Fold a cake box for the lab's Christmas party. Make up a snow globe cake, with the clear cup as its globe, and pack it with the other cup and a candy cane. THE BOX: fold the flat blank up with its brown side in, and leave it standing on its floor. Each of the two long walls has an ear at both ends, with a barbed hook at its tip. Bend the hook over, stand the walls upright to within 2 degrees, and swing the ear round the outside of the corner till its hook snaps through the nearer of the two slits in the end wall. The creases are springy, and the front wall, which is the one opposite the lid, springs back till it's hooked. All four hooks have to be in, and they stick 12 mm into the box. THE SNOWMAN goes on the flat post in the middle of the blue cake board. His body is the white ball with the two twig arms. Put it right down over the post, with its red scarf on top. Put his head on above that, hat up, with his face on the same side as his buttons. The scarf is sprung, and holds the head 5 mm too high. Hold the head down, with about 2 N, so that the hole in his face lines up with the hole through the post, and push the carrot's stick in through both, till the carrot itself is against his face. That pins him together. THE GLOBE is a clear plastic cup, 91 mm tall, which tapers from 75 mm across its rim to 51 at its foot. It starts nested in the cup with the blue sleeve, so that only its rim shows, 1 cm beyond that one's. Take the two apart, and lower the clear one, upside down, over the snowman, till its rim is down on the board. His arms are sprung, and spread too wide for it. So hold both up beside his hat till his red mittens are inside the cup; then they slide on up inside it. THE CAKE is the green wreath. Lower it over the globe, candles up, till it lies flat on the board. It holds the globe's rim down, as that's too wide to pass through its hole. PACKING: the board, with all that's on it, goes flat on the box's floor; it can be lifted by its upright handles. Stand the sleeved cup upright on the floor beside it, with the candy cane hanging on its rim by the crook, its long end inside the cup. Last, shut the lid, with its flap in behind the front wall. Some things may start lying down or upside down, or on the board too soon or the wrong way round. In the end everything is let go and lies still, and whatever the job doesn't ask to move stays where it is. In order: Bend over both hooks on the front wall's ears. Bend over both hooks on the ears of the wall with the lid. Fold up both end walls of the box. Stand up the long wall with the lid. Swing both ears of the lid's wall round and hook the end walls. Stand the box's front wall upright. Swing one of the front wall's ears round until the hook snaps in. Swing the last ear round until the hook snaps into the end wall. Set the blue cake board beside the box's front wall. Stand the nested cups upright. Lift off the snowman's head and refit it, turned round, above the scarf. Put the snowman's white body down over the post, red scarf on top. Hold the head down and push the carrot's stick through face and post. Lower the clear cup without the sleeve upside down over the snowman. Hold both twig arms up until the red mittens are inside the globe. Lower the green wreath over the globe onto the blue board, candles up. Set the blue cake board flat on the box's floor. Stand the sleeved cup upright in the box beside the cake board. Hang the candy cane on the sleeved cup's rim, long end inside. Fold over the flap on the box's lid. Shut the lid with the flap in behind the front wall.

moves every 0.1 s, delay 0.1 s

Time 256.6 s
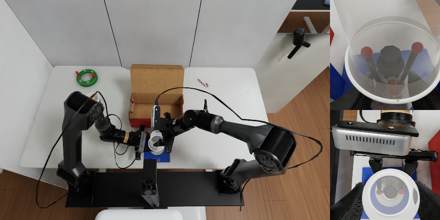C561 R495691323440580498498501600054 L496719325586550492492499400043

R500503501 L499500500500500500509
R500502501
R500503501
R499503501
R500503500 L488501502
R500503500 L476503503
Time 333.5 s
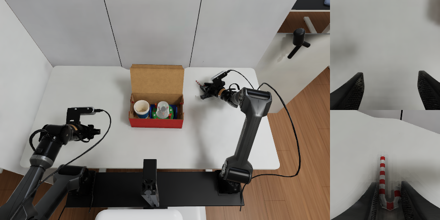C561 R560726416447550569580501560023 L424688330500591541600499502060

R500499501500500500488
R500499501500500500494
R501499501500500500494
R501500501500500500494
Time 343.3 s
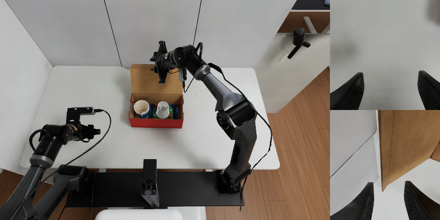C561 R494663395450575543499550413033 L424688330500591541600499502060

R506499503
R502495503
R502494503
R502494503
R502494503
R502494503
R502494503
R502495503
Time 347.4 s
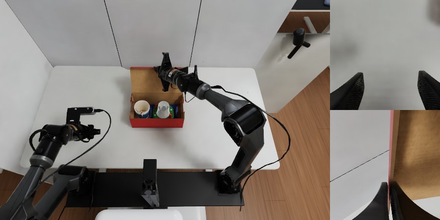C561 R495669399448544573499585448002 L424688330500591541600499502060

R500501498523501500499
R500501498523501500499
R499500499524501500499
R498500498525501500499
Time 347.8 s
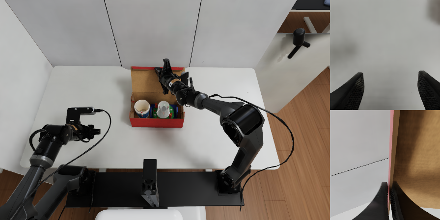C561 R497670398450524583498596471002 L424688330500591541600499502060

R497499498525501499499
R497498497525502499499
R496497497525502499499
R496496497518501500499
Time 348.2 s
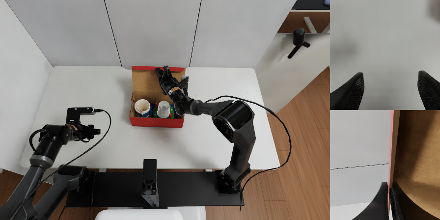C561 R497671398452503588499600496002 L424688330500591541600499502060

R496495497511500500499
R495495497506499500499
R495495497504498500499
R495495498503498500499
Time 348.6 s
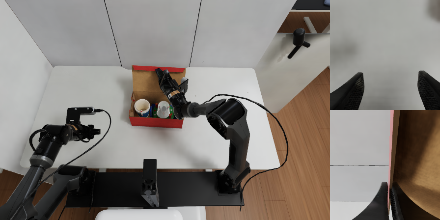C561 R497672398453497588499600504002 L424688330500591541600499502060

R495495498503498500499
R495495496503498500517
R495495495503499500517
R495495493502498500530
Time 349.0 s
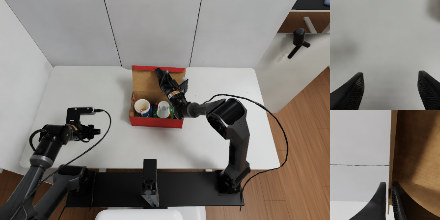C561 R497671398453495588499600505017 L424688330500591541600499502060

R495497492502498499519
R496498494501499499510
R496496496
R496495497
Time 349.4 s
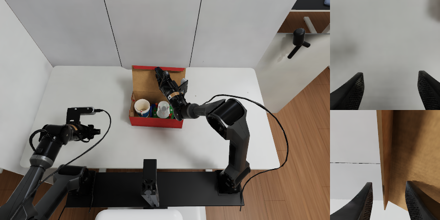C561 R497672397453496588499600504036 L424688330500591541600499502060

R497495498
R497495498
R497495498
R497496498
R497496498
R497497498
R497497498
R497497498
R498497499
R498496499
R498497499
R498497499
R498498499
R499498499
R499498500
R499498500
R499498499
R499498499
R499498500
R499498500
R498499480 L506483521502502500495
R497500461 L513465541503503501495
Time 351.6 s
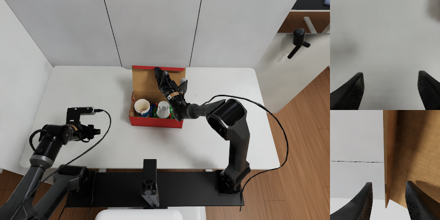C561 R496671395452496588500600505036 L424686331500591542600499502059

R497477457507501499500 L520453558504504501494
R498452464513502497500 L524454563503504501494
R497435466519505488487 L528461564502504502494
R495432463521507479487 L532466564502504502494
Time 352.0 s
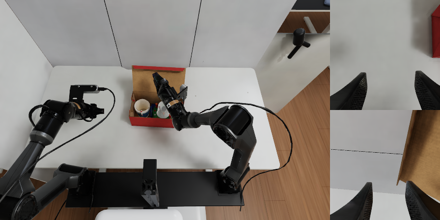C561 R495659382453487587503599516031 L431670352503588548600499496051

R490462457518507466480 L537472564502503501494
R487492455512506457486 L540475564503503501494
R485532455506502448483 L546480562503503501494
R485560455502499442489 L550485561503503501494
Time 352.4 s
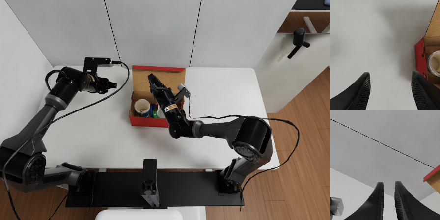C561 R491649367453489588543584533002 L445660374504586550600500492043

R490578458500495442500 L555491558504503500494
R494585460499492444500 L558496555504502500494
R501589464498491447500 L563502551504502500494
R505592466497490449500 L565506548504502499494
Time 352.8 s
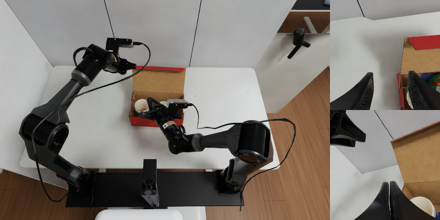C561 R490673354450519585581544538000 L464658393507584554599500488036

R511590471497490454500 L568512542504502499494
R514587475496491458500 L570516537504502499494
R511569490497493472500 L547513522503501500494
R507552503498496484500 L524509510501500500494
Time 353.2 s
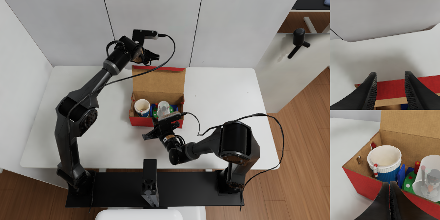C561 R494699346457543579589504546000 L486662406511581558599498484028

R502530506498498494500 L505504502500499501494
R500515504 L499501502500499501494
R499506502 L499501501500499501494
R500504501 L499502501500499501494
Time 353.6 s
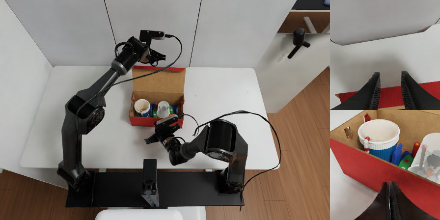C561 R494706347458546578588500547000 L488662407511581558599498484021

R500504501 L499503501500499501494
R500503501 L499503502500499501494
R500503501 L499503502500499501494
R500504501 L499503502500499501495
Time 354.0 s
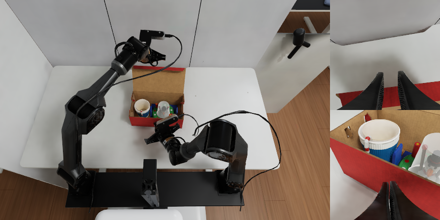C561 R494706347458546578588500547000 L488662407511581558599498484013

R500504501 L499503501500499501495
R500503501 L499504501500499501495
R500503501 L499503501500500501495
R500503500 L499503501500500501495
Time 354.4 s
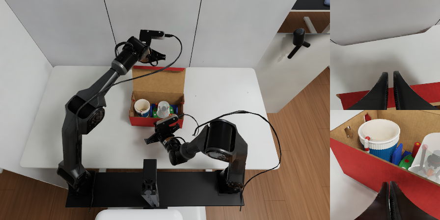C561 R494706347458546578588500547000 L487662407511581558599498484001

R500503501 L499503501
R500503501 L499503500
R500503500 L500503500
R500503507 L501512507500500501507
R500503513 L502521513
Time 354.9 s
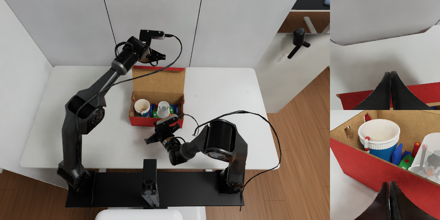C561 R495706348458546578588500547000 L488662407510581558599498484000

R500503511 L503527518
R498504506 L503529521
R497504501 L503527521
R497504500 L504525522
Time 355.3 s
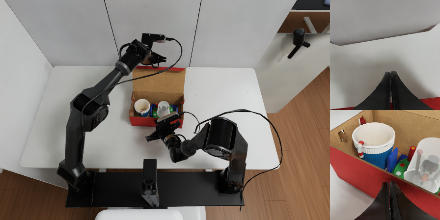C561 R495706350458546579588499547000 L488672412509582557599499485000

R497505500 L503515516
R497504500 L502507509
R497504500 L500503493
R497504500 L499501481
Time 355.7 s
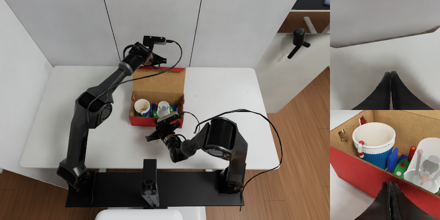C561 R495706350458546579588499547000 L488677415509582557599499485000

R497504500 L498498469500500500500
R497504500 L499494462
R498504501 L500497456498501501500
R499503501 L500502453497501501500
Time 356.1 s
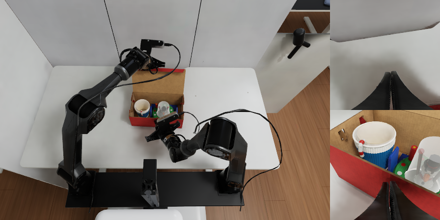C561 R495707350458547578588500548000 L487673405510580559599499485000

L500508451496501501500
L500512450495501502500
L500519450494500502500
L499524449494500503500
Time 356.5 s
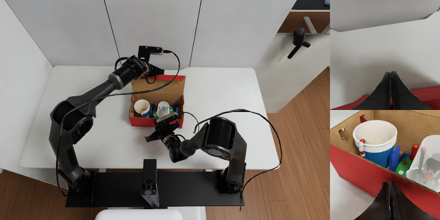C561 R494707350458547577588500548000 L486671392510580559599498485000

L499530450494500503500
L499534451493501503500
L498536456492501503500
L495535461491500503500
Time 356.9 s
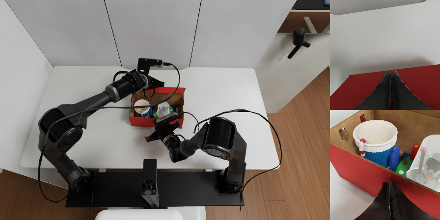C561 R494707350457547577588500548000 L486676379511582556599498485000

R501497495 L495533465491500504500
R502494489 L494531468491500504500
R507484491 L495533470490500504500
R511474496 L495534471489500503500
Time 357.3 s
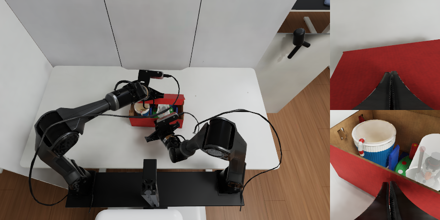C561 R495706349459547578589502546000 L485683370509586551599499484000

R514470500 L496537473488500503500
R515471501500498497500 L496539475487500503500
R512482499500498497500 L496532480490500504500
R507493496499498497500 L496526484492500504500
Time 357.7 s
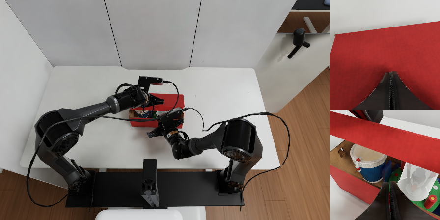C561 R498695351458545579589502546000 L485689366509589544599497485000

R504500494499498498500 L496522487494501504500
R502502494499498498500 L496521487494501504500
R502502494 L496521487494501504500
R502502495 L496520488494501504500
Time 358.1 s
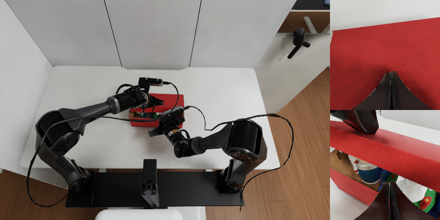C561 R499695351458546579589502546000 L485689366509589544599497485000

R502501495 L496520488494501504500
R502501494 L496520488494500504500
R501501494 L496520488494500504500
R501501494 L496520488494500504500
R501501494 L496520488494500504500
R501501494 L496520488494500504500
R501501494 L496520488494500504500
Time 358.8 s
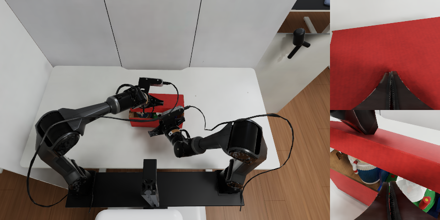C561 R499695351459546579589502546000 L485689366509589544599497485000

R501502495 L496520488494500504500
R500501497 L496520488494500504500
R499500497 L496517489495500503500
R499500498 L497512492497500503500
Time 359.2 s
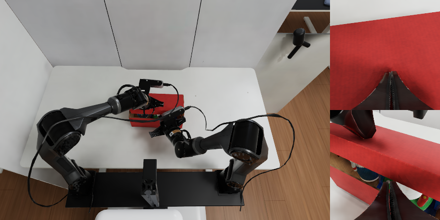C561 R500696350459548578588501547000 L485692364508591542599498485000

R499498499 L497508494498501502500
R499498500 L497504496
R499498500 L498502498
R499498500 L498502498
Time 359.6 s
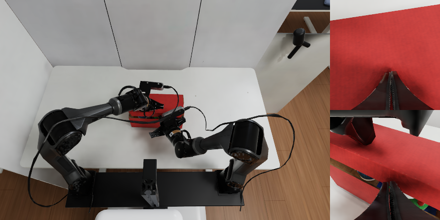C561 R500696350459547578588501547000 L485693363508591540599498485000

R499498499 L498502498
R499498499 L498502498
R499498500 L498502498
L498502498
L498502498
L498501499
L498501499
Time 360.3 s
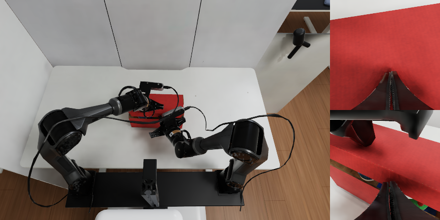C561 R500696350458547578588501547000 L485694363508591540599499485000

L498501499
L498500499
L498500499
L498500499
L498500499
L498500499
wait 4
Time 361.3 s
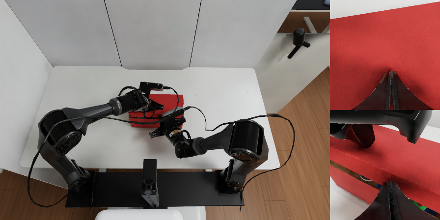C561 R500696350458547578588501547000 L485694363508591540599499484000

R500503501501499500500
R500506501500498500500
R501505505
R502507508
R503510506 L499503497499499500500
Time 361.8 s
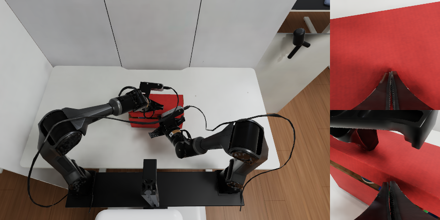C561 R499695350455545577587500550000 L485694362507592540599499484000

R503512504 L499507494498499500500
R503513503 L500509491498498500500
R504513503 L501510490497498500500
R504512503 L502511489497498499500
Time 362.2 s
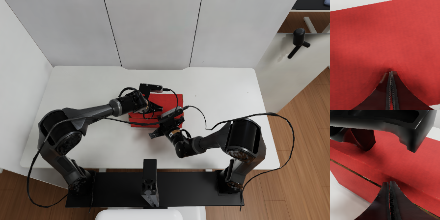C561 R498698350455547576586500551000 L484696360505593538599501485000

R504511503 L503511490497498499500
R504509503 L503510491498499499500
R505508503 L503509492
R505507504 L504508493
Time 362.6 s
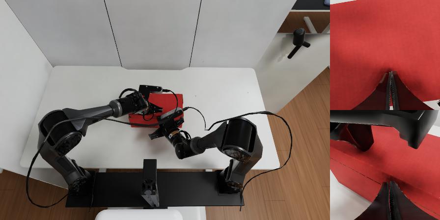C561 R498699350455546576586500551000 L484697360506593538599500486000

R506507503 L504508493
R506507503 L504508493
R506506504 L504508494
R506506504 L504508494
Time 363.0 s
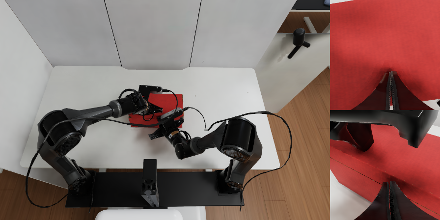C561 R498699350454546576586500551000 L484697360506592538599499486000

R506506503 L504508494
R506506503 L504508494
R506506503 L504508494
R506506504 L504508494
R506506503 L504508494
R505506503 L504508494
R505506503 L504508494
R505506503 L504508494
R505505503 L504508494
R505505503 L504508494
R505504503 L504508494
R505504503 L504508494
R503502502 L502502498
R500499501 L499497502
R500499502 L499498501
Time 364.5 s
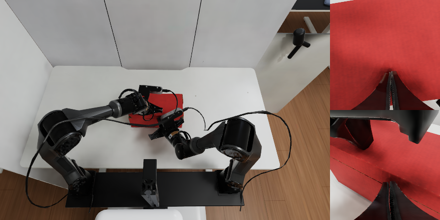C561 R498700350455547576586500551000 L484697360506593537599499486000

R500500504 L498500501
R499499505 L499500502
R500499507 L499500503
R500499506 L499500503
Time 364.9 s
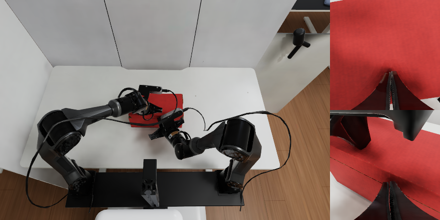C561 R498700350456547577587500550000 L483696359506593536599499485000

R500499506 L500500503
R500500505 L500500502
R500500504 L500500502
R500500504 L500500502
R499500504 L500500502
R500500504 L500500502
R500500504 L500500502
R500500504 L501500502
R500500504
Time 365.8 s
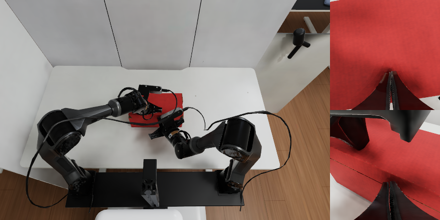C561 R498700351456547577587500550000 L483696359506593535599499486000

R500500504
R499500503 L501500502
R499500502 L501500502
L502500501
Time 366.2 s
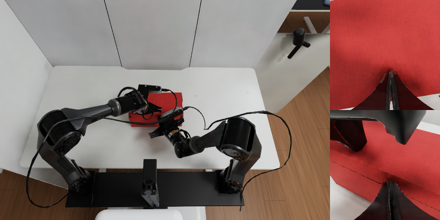C561 R498700352456547577587501549000 L483696360505593535599499487000

L502500501
L502500501
R496502498 L501502501
R493503495 L500503500
R486506495 L500504499
R481508495 L500506499
